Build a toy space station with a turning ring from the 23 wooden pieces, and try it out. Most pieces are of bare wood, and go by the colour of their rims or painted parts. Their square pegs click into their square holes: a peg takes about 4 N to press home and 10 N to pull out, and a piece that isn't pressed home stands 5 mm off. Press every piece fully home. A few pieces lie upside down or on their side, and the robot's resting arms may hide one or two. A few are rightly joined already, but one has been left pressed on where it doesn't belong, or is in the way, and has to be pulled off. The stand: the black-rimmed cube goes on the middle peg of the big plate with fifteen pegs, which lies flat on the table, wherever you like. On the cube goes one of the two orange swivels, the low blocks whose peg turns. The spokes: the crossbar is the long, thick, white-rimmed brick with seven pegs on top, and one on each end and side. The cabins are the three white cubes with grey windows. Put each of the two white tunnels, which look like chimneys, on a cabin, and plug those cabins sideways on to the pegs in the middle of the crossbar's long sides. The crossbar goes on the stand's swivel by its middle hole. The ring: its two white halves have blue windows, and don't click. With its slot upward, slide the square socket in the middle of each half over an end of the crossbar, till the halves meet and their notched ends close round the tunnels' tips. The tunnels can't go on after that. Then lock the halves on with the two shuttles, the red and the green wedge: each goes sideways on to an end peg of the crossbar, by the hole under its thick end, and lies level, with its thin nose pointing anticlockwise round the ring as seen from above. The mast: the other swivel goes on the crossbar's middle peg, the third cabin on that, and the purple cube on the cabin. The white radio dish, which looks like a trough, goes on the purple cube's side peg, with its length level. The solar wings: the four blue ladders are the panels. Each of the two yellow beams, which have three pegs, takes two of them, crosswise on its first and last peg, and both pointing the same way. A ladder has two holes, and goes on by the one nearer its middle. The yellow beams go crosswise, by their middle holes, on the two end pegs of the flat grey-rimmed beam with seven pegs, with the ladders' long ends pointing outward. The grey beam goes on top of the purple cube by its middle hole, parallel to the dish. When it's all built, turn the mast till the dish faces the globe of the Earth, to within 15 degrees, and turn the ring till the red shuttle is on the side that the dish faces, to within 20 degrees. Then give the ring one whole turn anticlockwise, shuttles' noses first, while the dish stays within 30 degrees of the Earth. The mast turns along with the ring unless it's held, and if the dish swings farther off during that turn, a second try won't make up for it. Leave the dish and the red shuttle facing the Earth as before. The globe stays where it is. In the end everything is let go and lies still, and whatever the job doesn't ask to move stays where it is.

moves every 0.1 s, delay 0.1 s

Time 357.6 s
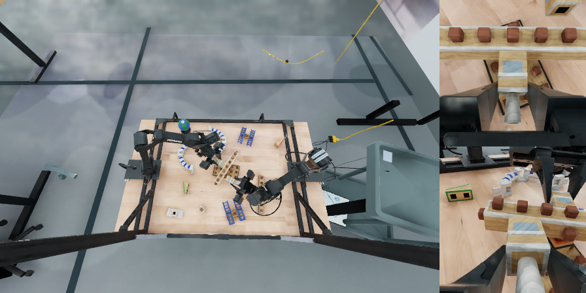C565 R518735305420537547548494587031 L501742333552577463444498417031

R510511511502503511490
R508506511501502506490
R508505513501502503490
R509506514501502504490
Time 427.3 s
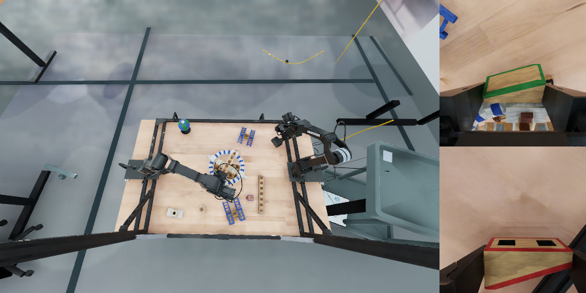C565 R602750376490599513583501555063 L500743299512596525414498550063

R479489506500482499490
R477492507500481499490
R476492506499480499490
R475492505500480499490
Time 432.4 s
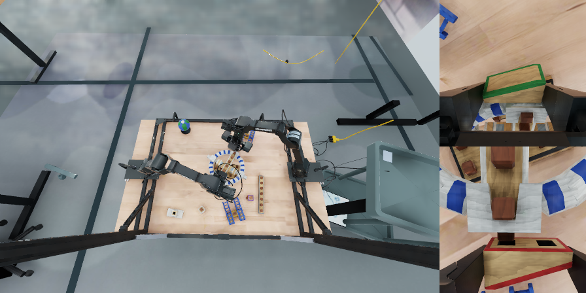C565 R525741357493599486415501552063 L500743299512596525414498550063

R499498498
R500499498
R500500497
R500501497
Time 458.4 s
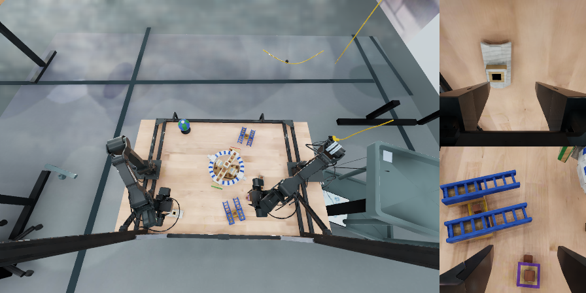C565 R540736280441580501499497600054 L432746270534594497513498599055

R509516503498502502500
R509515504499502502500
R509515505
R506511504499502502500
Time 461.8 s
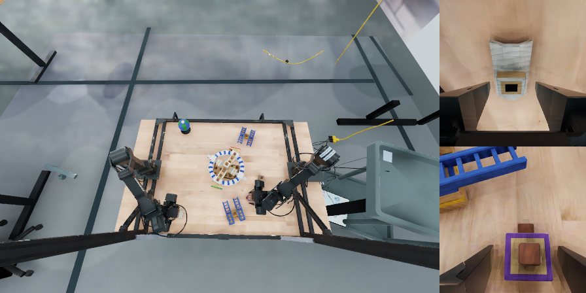C565 R544758284436577502505501600054 L438757264534594496515498599055

R500500500500501500460
R500500499500500500460
R500500500500500500470
R500500500500500500470
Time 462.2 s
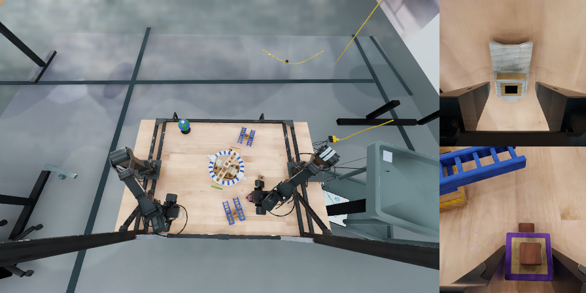C565 R544759284436577503505501600031 L438757264534594496515498599055

R499500500500500500470
L500499500500500500460
L500500500500500500460
L501500500500500500460
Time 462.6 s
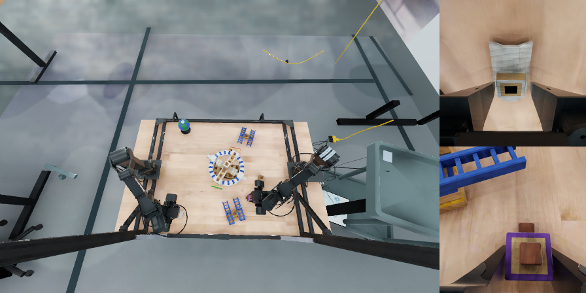C565 R544759284436577503505501600031 L438757264534594497515498599037

L500500500500500500470
L500500500500500500470
L500500500500500500470
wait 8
R500488500 L500488500
R500477500 L500476500
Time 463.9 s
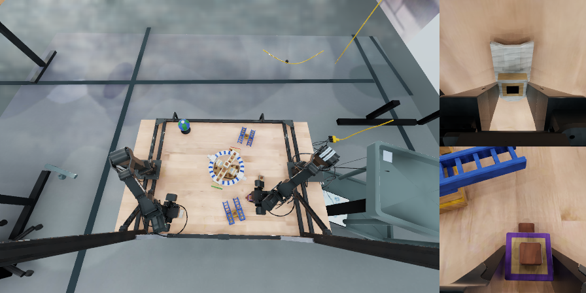C565 R544758284436577502505501600031 L438757264534594496515498599031

R495469503504499500490 L506466502
R490466505507497501490 L511463505500499501490
R485465511512494500490 L521459512500497501490
R483467516515492499490 L528459518501496502490
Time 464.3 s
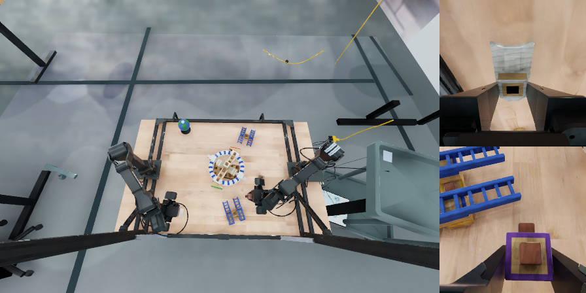C565 R541746285436577506502494600031 L441744265533594497514498599031

R485473517515493499490 L528466520501496502490
R489480516513494499490 L525474519500497501490
R491483515511494499490 L523478518500497501490
R494489509506496499490 L514486511
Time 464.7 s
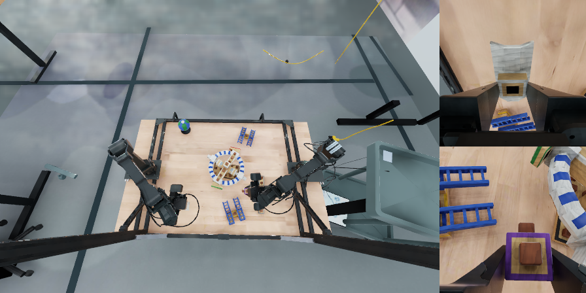C565 R536736292437576514492475597031 L452731273531595500509497600031

R495490509507496499490 L515488513500499501490
R494488513510496498490 L519486518500498501490
R492485516512495498490 L525482524500497501490
R495491510507497499490 L515489514
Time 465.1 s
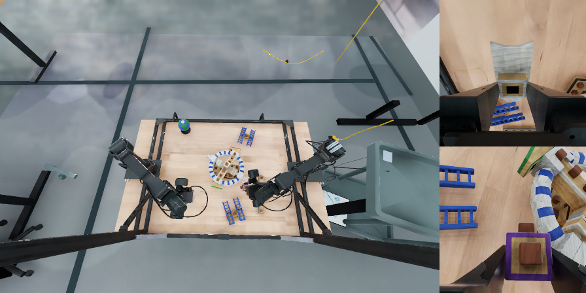C565 R533732296438576519485464592031 L459726280530595501506497600031

R497493510507497498490 L514491515500498501490
R496490514509496498490 L518490521
R494487517511494497490 L523486527500496501490
R496491511507496498490 L514492516
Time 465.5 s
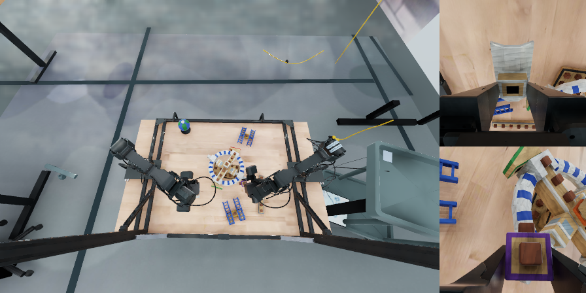C565 R532728301439575525478454586031 L466721287528596501503498600031

R497492511507497498490 L513494517
R497491514509496497490 L517493523499498500490
R496489518511495496490 L523491530499497500490
R498493511507497497490 L514495518
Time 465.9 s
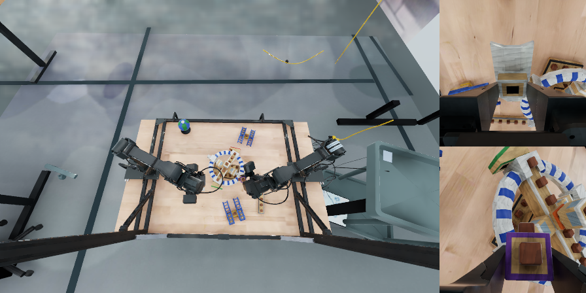C565 R530725307441575530471446579031 L473718296527596502500498600031

R498494511507497497490 L513496518500498500490
R497492514509496496490 L515497524
R497491518511495495490 L520496532500497500490
R498494511506497497490 L512497520
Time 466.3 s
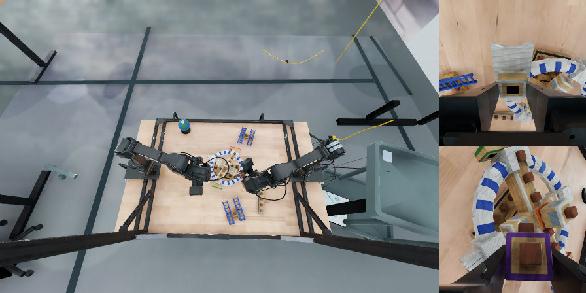C565 R529722312443574535464439570031 L479717305527596502497498600031

R499495512506497497490 L511498520499498500490
R498493514508496496490 L514500526499498500490
R498492518511494495490 L518500534500496500490
R499495511507496497490 L511500520
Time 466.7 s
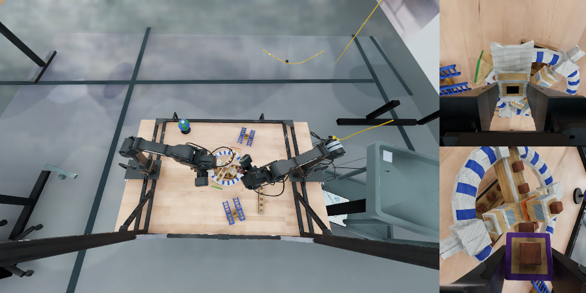C565 R529719318445574539456434561031 L484717315527596502494499600031

R500495511506497496490 L509500519
R499494514508497495490 L512501527500499499490
R499493518510495493490 L515503536500497499490
R499496512506497496490 L509502521
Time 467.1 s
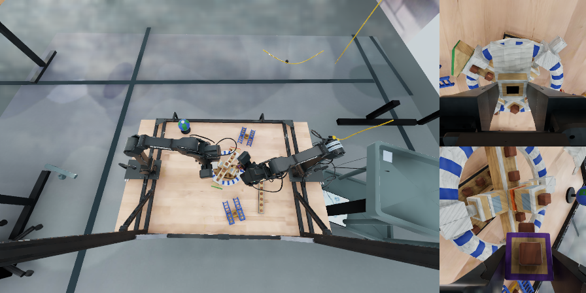C565 R528717323447573544448432552031 L489717325527596503492499600031

R500496511506497496490 L508503520
R501496514508496494490 L510505527499499499490
R500495518510495493490 L511506536499498499490
R500497512506497496490 L507503522
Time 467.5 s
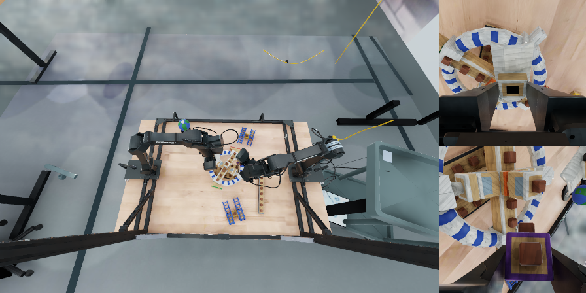C565 R529715328450572549440431541031 L493719336527596503489500599031

R500497511505498495490 L506505521500499499490
R500497514507497493490 L507508527500498499490
R500496518509495492490 L508509536501497499490
R501497511506497496490 L505505521
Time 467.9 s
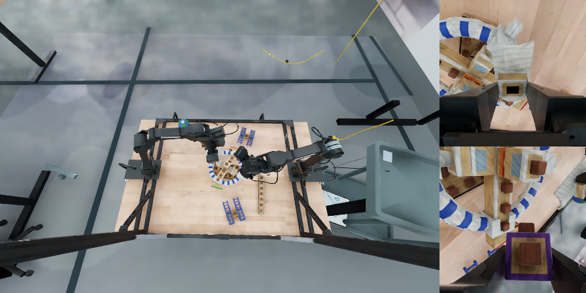C565 R529714334454572553433433532031 L495722346528596503486501599031

R501498510505497495490 L505506521
R501499514507496493490 L505510528500499499490
R502498518509495491490 L505513536500497498490
R501498511506497495490 L503508522
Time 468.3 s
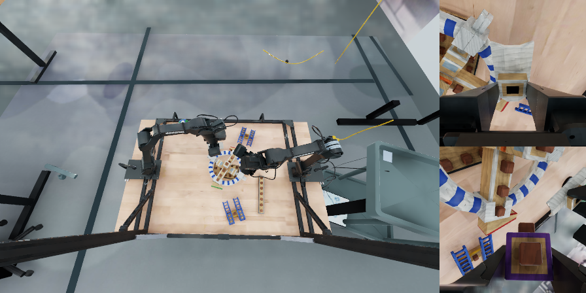C565 R529714339458571557425437522031 L497725357529596505484500599031

R501499510505498495490 L502508520
R502500514506497493490 L501512527500499500490
R502500518508496490490 L502515534500498499490
R501499511505497494490 L501509521
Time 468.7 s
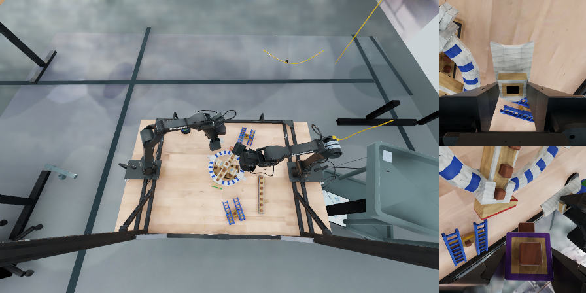C565 R530713344461569561419443513031 L498730367530595505482500598031

R502499511504497494490 L500510520
R503501514506496492490 L500514525501499499490
R503501517508496490490 L500519533
R502501510505497494490 L500512520
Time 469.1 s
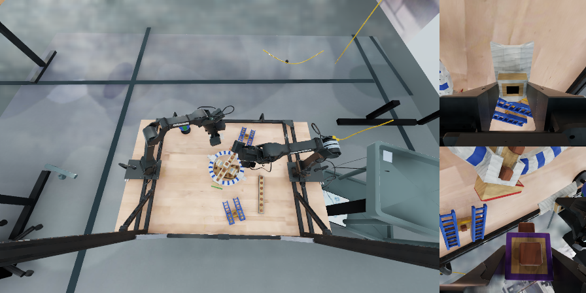C565 R531713350466569564413451505031 L498735377531595506481500598031

R502501511504498495490 L498513518501499499490
R502502514505497492490 L498517523
R503503517507496490490 L497523530500498499490
R502501510504497494490 L498514519
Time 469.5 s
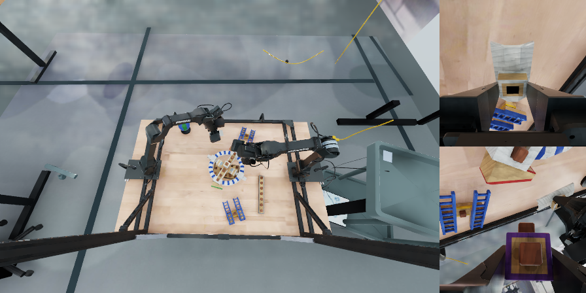C565 R532714355470567567408461498031 L497742386532594507480499598031

R503504512504497492490 L499516515501499499490
R504506518506496489490 L498523517
R504506517506496489490 L497523516
R505508517506496488490 L498517510500499500490
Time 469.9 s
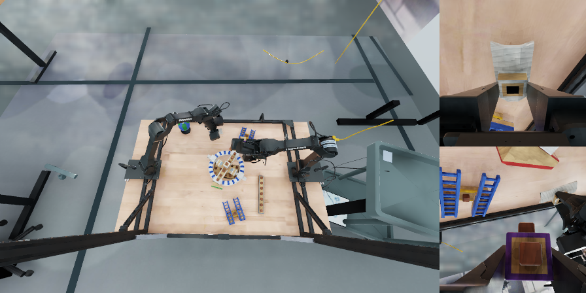C565 R534716361475566570404473491031 L496750393533594508478499598031

R505510518506496488490 L501512503
R504509515505496490490 L500510502
R503509511503498493490 L499508501
R503510508502498494490 L500506500
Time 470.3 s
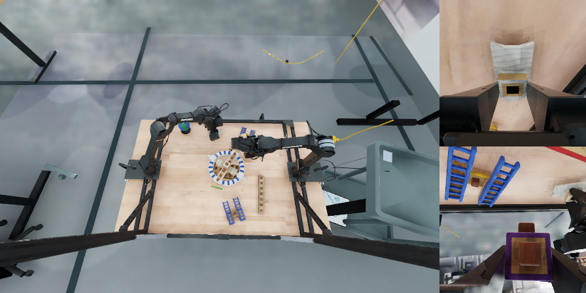C565 R535719367480565574402488484031 L496755395533594509478499598031

R504510508502498494490 L500505500
R502507507502499496490 L500503500
R502506505501499497490 L500502500
R501505503501499497490 L500502500
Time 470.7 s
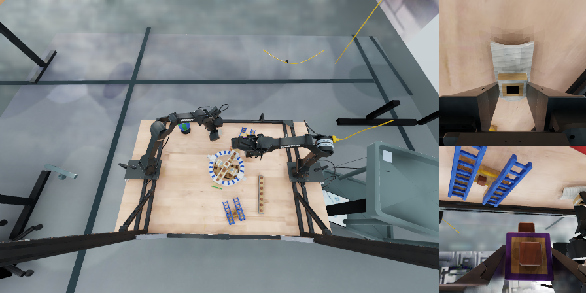C565 R537723370483564575402495482031 L496756395533594509478499598031

R501504503501499497490 L500503500
R501504504 L500502500
R501504504501500498490 L500502499
R501504503501500497490 L501502500
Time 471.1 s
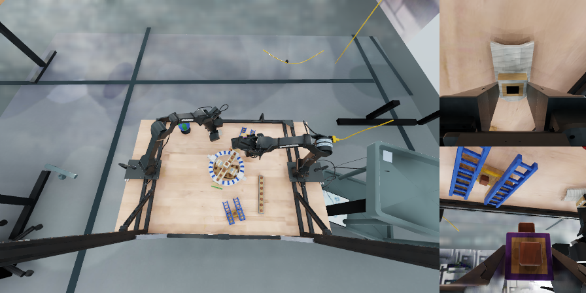C565 R537724371484564575402498481031 L496757395533594509478499598031

R501502501 L501501500
hold
hold
hold
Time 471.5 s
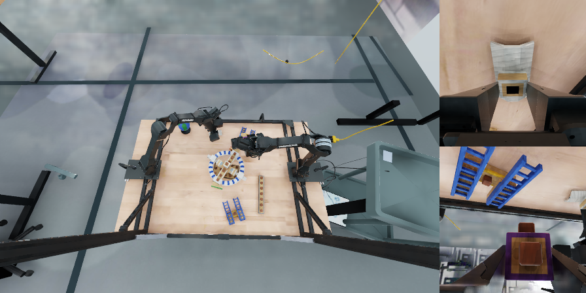C565 R537725372485564576402501481031 L496758395533594508478499598031

hold
L500499501500500500507
hold
L500500500500500500525
L500500500500500500524
L500501499500500500516
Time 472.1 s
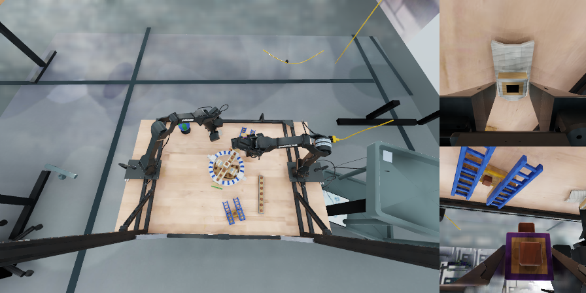C565 R538725372486564576402501481031 L496757395533594509478499598046

hold
hold
hold
hold
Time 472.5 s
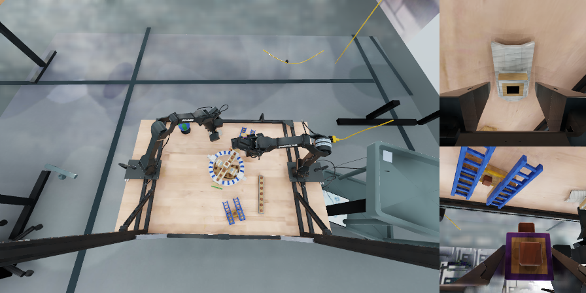C565 R538725372485564576402501481031 L496758395533594509478499598055

L498489500
L496478500
L495473500
L495474499
L492481485
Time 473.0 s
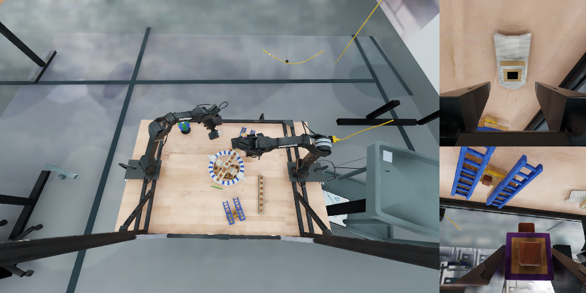C565 R538725372485564576402501481031 L494750395533594509478499598055

L489486472500502501500
L489491469
L488493469499502501500
L487493469499502501500
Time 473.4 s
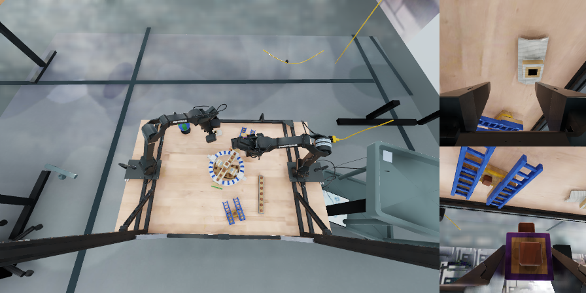C565 R538725372485564576402501481031 L491744385533594508481499598055

L488495470
L488495469500502501500
L486497468499503502500
L487498470499503501500
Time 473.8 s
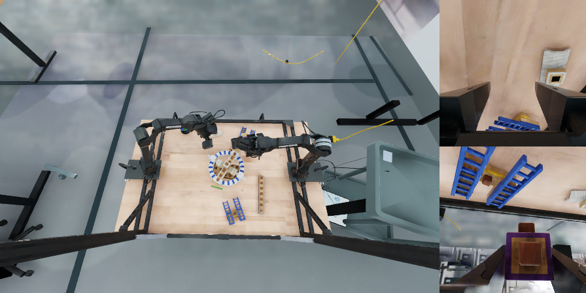C565 R538725372485564576402501481031 L486741372532595506483499599055

L485499470500502501500
L484499468500502501500
L485500470500503501500
R489490504 L484501470499503501500
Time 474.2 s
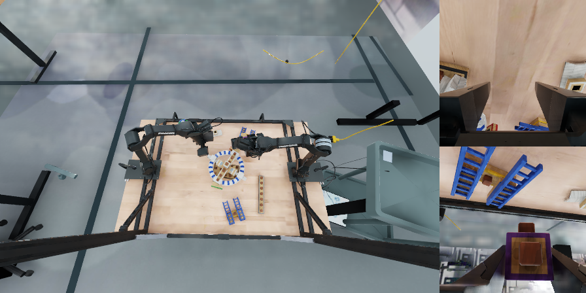C565 R538725372485564576402501481031 L480740360531595504487499599055

R480481508 L482502470499503502500
R477478508 L482502472500503502500
R476484510 L481503471500503501500
R473488512 L480504470500503501500
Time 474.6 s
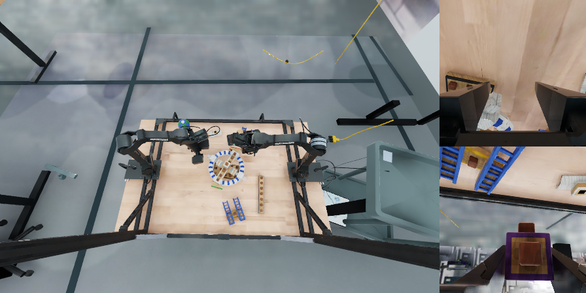C565 R530719375485564576402500481031 L473741348529596503492500600055

R473490512 L481505473500503502500
R473495512 L481505473500504502500
R471500514 L479506472500504501500
R472503514 L479506474500503501500
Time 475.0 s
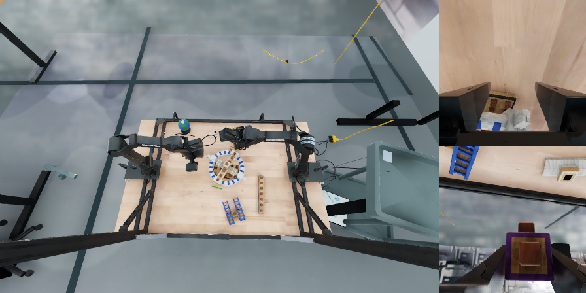C565 R519716380485564576402501481031 L465742337527596501497500600055

R472508514500500501490 L482507473500504502500
R472513516 L485506470501505502500
R476513514 L487504473501505501500
R479516514 L493502486
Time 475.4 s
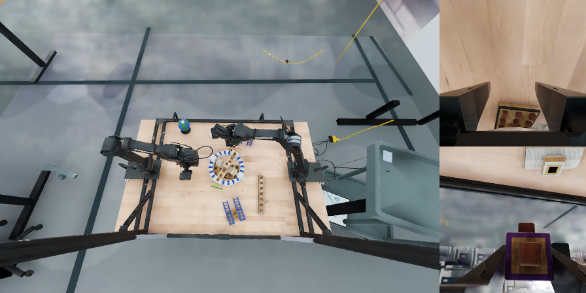C565 R508720386485564576402500481031 L459744326526597500503499600055

R478522514 L498500497
R480522512 L500501501
R483523512
R484525511
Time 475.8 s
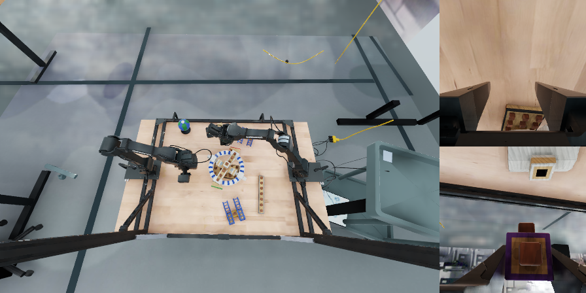C565 R501728391485564576402500481031 L457744324526597500504499600055

R486525510
R492515506
R495512504
R496514503
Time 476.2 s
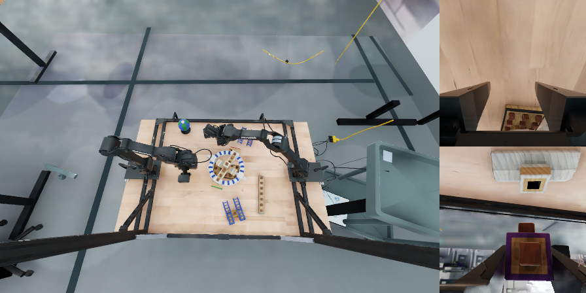C565 R496736395485564576402500481031 L458744324526597500504499600055

R496515503
R497513503
R497509502
R498508502
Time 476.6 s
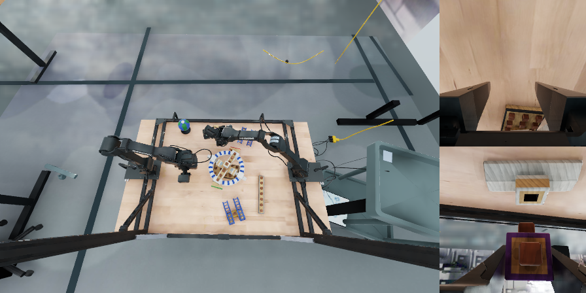C565 R495741396485564575402500481031 L457744324526597500504499600055

R498507501
R498506501
R498505501
R498505501
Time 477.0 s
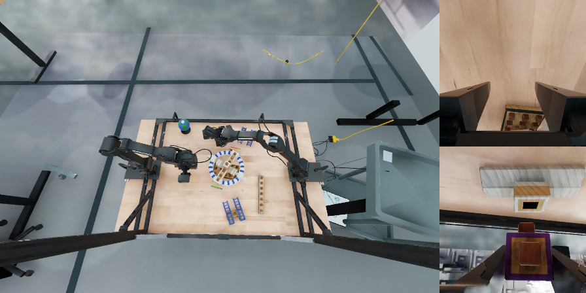C565 R495743396485564575402500481031 L457744324526597500504499600055

R498505501
R500504501
hold
hold
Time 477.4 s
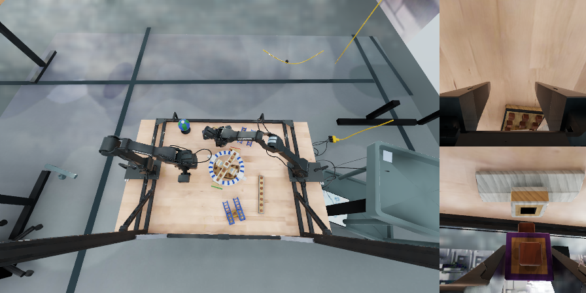C565 R494745397485564575402500481031 L457744324526597500504499600055

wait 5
R499501500
R497503499501500500490
R496504500
R498504500
